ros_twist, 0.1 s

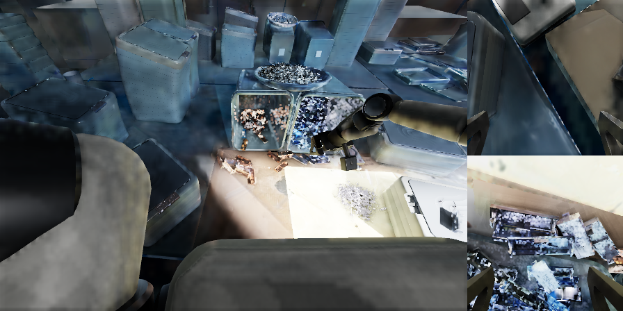R 526 -268 60, 35 8 -93, -23 97 0, 76. L 194 480 302, -21 -31 -93, -82 58 0, 89. Base. Camera 64 61 531, 68 0 -73, -1 -100 -1

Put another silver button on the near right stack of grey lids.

right_twist: {linear: {x: 0.007, y: 0.006, z: -0.020}, angular: {x: 0.00, y: 0.00, z: 0.00}}
right_gripper: {position: 0.077}
left_twist: {linear: {x: 0.000, y: 0.000, z: 0.000}, angular: {x: 0.00, y: 0.00, z: 0.00}}
left_gripper: {position: 0.089}
cmd_vel: {linear: {x: 0.000, y: 0.000}, angular: {z: 0.00}}
